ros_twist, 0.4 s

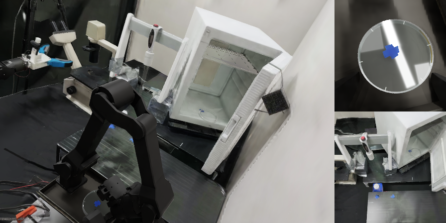R 15 -131 -23, 8 54 -83, 99 -17 -1, 84. Camera -313 -328 616, 79 29 -54, 50 -82 28

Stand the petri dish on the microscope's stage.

twist: {linear: {x: 0.000, y: -0.010, z: 0.038}, angular: {x: 0.00, y: 0.00, z: 0.00}}
gripper: {position: 0.086}
